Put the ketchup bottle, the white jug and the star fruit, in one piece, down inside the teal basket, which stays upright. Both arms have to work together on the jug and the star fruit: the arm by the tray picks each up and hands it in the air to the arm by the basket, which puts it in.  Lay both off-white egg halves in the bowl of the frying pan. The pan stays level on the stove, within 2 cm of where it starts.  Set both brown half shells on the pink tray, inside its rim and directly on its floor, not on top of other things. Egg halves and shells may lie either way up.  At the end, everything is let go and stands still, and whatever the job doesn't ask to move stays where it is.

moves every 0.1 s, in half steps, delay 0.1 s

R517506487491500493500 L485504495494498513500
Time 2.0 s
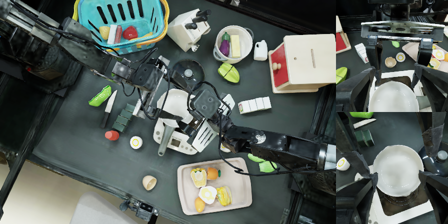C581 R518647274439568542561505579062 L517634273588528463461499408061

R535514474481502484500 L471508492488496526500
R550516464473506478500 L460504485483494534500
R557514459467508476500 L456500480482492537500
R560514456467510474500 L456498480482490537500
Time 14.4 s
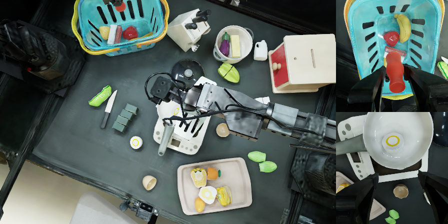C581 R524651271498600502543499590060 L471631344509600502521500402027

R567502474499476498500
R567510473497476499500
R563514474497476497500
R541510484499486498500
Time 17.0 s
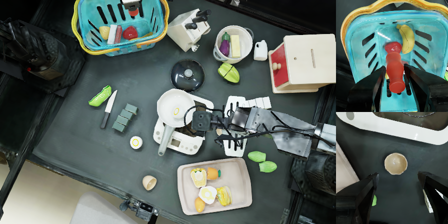C581 R549663262500600500510500600060 L480642347503600500521500402027

R501536497 L533562509
R503536497 L521566505
R503536497 L509570501501500502490
R503536497 L499570496
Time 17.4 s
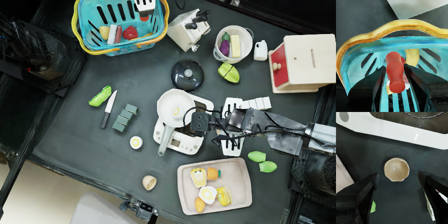C581 R549668262500600500510500600060 L487653349502600501521500402027

R503536497 L493568494
R503532497 L492558495
R505530496 L491550493
R505520496 L489530493
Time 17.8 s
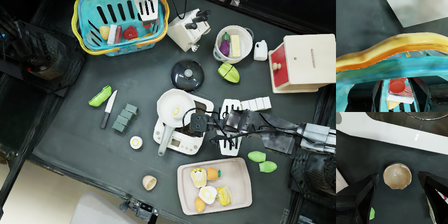C581 R549672262500600500510500600060 L487663349502600501521500402027

R503514497 L491514493
R503510497 L489508493499500503514
R505510496 L489506493500500504510
R503506497 L492506495499500503507
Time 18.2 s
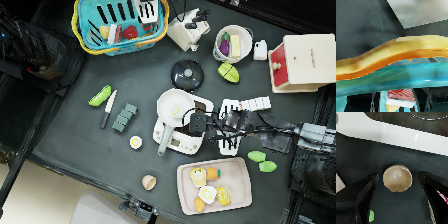C581 R549674262500600500510500600060 L487665349502600500521500402032

R505506496 L492504495
R504506499 L494504496
R502504499 L495502498
L497500497
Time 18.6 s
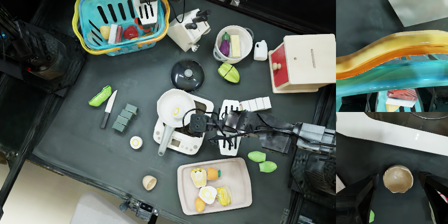C581 R549674262501600500510500600060 L486666349501600500521500402036

hold
R500500500500500500460
R500500500500500500460
R500500500500500500460
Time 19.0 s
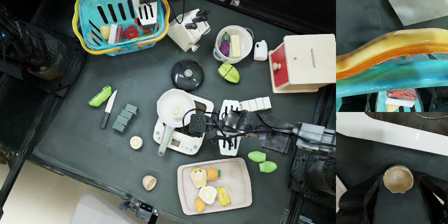C581 R550675262501600500510500600043 L486666349501600500521500402036

R500500500500500500461
R500500500500500500461
R499500498500500500461
R500482500
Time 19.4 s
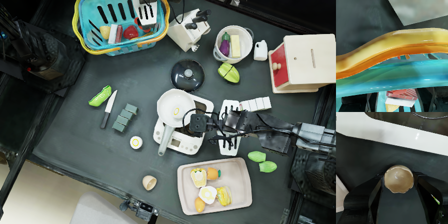C581 R550675262501600500510500600039 L486666348501600500521500402036

R499464498
R497450499
R489446504
R487452505502500506490
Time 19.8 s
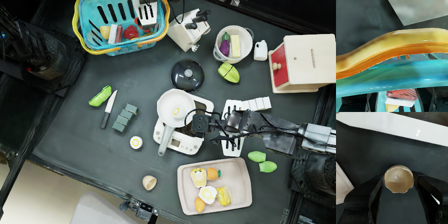C581 R551671262504600499510501600039 L486666348501600500521500402036

R487458505
R487468505
R487472505502500506490
R486472503502500506490
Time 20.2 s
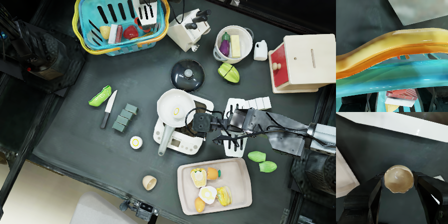C581 R551666262504600499510501600039 L486666348501600500521500402036

R484470504502500506490
R485468506502500506490
R487468505502500506490
R487472505502500506490
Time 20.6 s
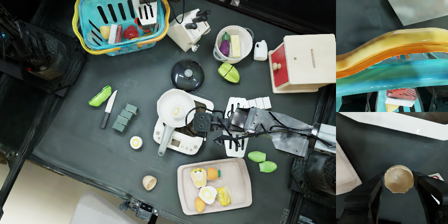C581 R551663262504600499510501600039 L486666348501600500521500402036

R487480505502500506490
R487484505502500506490
R487486505502500506490
R487486505502500506490
R487486505502500506490
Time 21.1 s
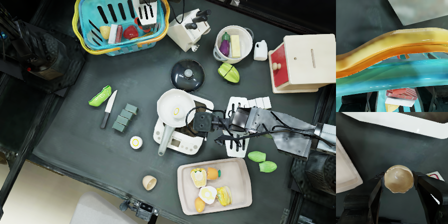C581 R551662262504600499510501600039 L486666348501600500521500402036

R489490504
R492492501
R496496500
hold
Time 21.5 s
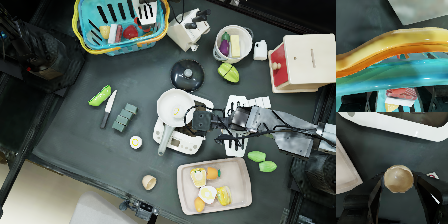C581 R550661262502600500510500600039 L486666348501600500521500402036

hold
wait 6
R506492481500498500490 L500474500
R512484457498494501490 L500450500
R518480435500488500490 L503428501
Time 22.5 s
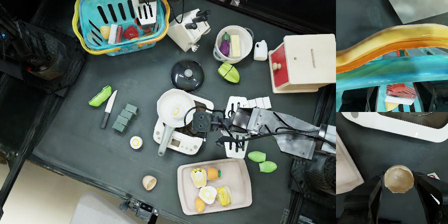C581 R549659261500600500509500600039 L485664348500600500521500402036

R527482424499486496490 L508418503
R528490421499486496490 L510414503
R530496420499486496490 L508414503
R530504420499486496490 L507418491
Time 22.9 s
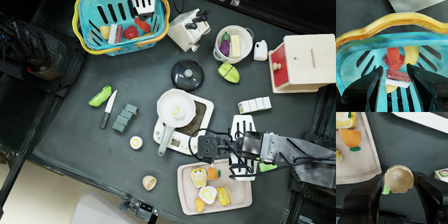C581 R551655248499600500500500600039 L485651348500600500521500402036

R532508420499486496490 L506424476
R532514421500486496490 L505444451501504497525
R530518422500486496490 L503462435501506497525
R529526425500486496490 L504476426501508497514
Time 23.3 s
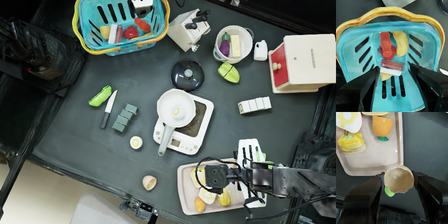C581 R555654234499600500492500600039 L485640342500600500521500402053

R530532427500486496490 L499484423500506500500
R527546436500488496490 L494490423501506502500
R524558446500490496490 L494494421501506502500
R521574471502494495490 L494498423501506502500
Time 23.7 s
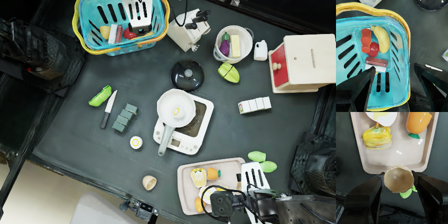C581 R558659221499600499484500599039 L485636328501600500517500401060

R515582490 L494500423501506502500
R513574501 L494502423501506502500
R514564503 L496504422500506500500
R515542505 L496506422500506500500
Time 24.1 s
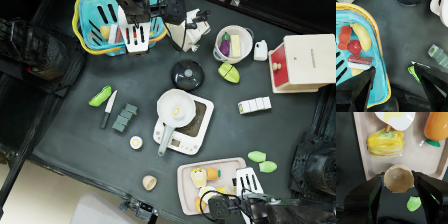C581 R558669218499600499482500598039 L484636314501600500514500401060

R517526504 L496508422500506500500
R517518504500500494514 L496510422501508502500
R517514504500500496509 L496512422501508502500
R517514504502500493507 L498518422501506502500
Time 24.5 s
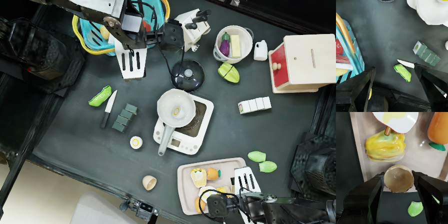C581 R558672217499600499482500598044 L483636300501600500511500401060

R515514505502500495500 L502520422
R512510504 L504524421500506500500
R508506503 L504526421500506500500
R503478503 L503532424500506500500
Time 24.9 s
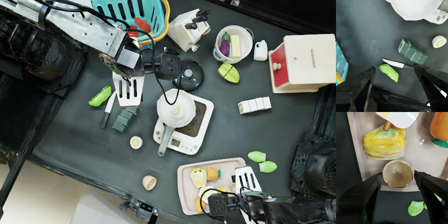C581 R560673218500600500482500598048 L481640286501600500508500400060

R501452502 L506534425
R497432516498496501500 L505540428500506500500
R489422528499490503500 L505542428
R486438554499482503500 L505544430502506499500
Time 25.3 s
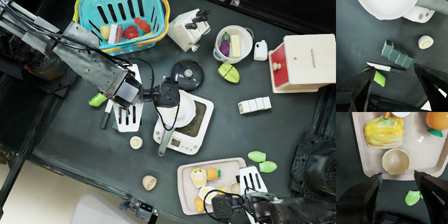C581 R562667219503600500479500598048 L481646273501600499505499400060

R486458571496476501500 L504544432
R486474554497486503500 L506530455
R487478556497486503500 L507532457500504500500
R486476563497478503500 L509538450
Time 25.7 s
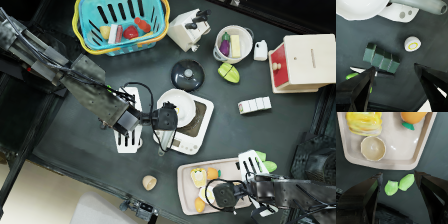C581 R561661230504600500466502594048 L480652263500600500502500400060

R486478554497486503500 L508530459
R487478561497486503500 L503530456499504498500
R487476567497476503500 L505532451
R489480556497484503500 L505526462
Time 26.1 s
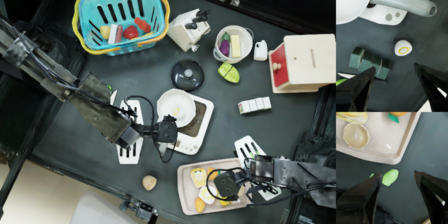C581 R561659240505600498453504588048 L480657256500600500501500400060

R490482559497486503500 L505514479
R489482566497478503500 L508506493
R490484557497484503500 L509502495
R494484562497484503500 L509502496
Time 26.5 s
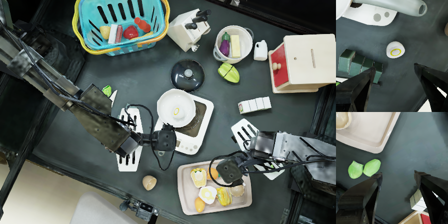C581 R560657250505600497442505581048 L479659252501600499500499400060

R494484569497478503500 L510504498
R496486557497486503500 L506502500
R498486563497484503500 L504502500
R498486569497476503500
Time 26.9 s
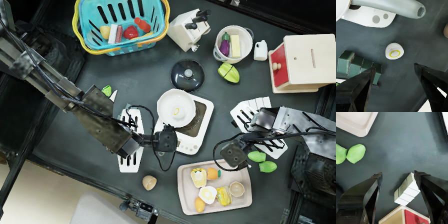C581 R561656260505600496432506573048 L480660252501600499500499400060

R499488558497484503500
R504488561497484503500
R505488569496476506500
R505490558498484505500
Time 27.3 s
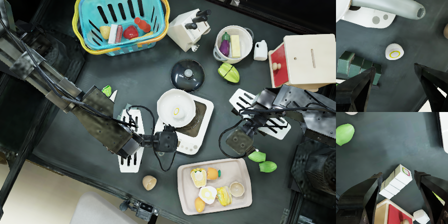C581 R562655270505600494422507562048 L480660252501600499500499400060

R507490564498486505500
R507488570498478505500
R508490559498484505500
R511490562498484505500
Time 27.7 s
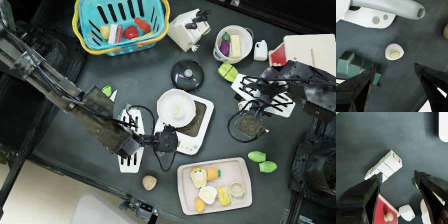C581 R564654281504600493414507551048 L480660252501600499500499400060

R510488571498476505500
R508488559498484505500
R512490564498484505500
R510490571498476505500
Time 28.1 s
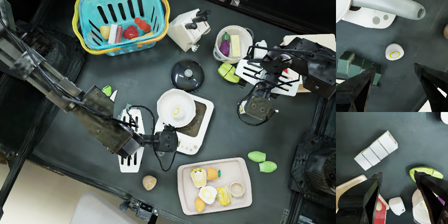C581 R566654291503600492408506539048 L480660252501600499500499400060

R509490558498484505500
R511488562498484507500
R512488570498476507500
R509488558500482504500
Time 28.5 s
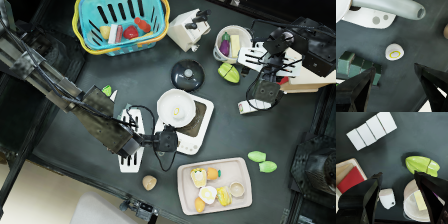C581 R568654301502599490403505524048 L480660252501600499500499400060

R513486563500484504500
R514486572498478507500
R512486560500484506500
R518488564500484506500
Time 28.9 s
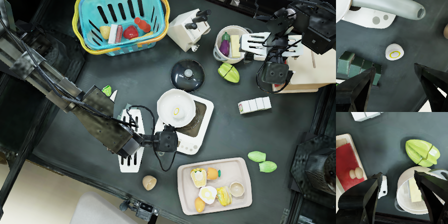C581 R570654311501599488401503511048 L480660252501600499500499400060

R516490571499476509500
R513492557500482506500
R516496554500488506500
R512498549500486506500
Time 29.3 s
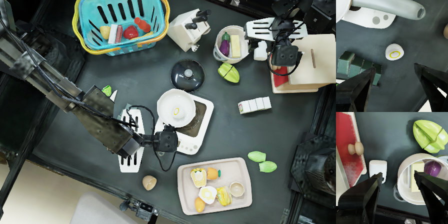C581 R573655321500599487400500498048 L480660252501600499500499400060

R511498547500486506500
R513494540501490504500
R513496534501492504500
R508494527501492504500
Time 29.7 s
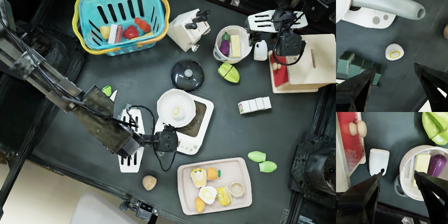C581 R575657327499599486401497490048 L480660252501600499500499400060

R509494524501494504500
R507492523503496503500
R507492523503496503500
R507492523503494503500
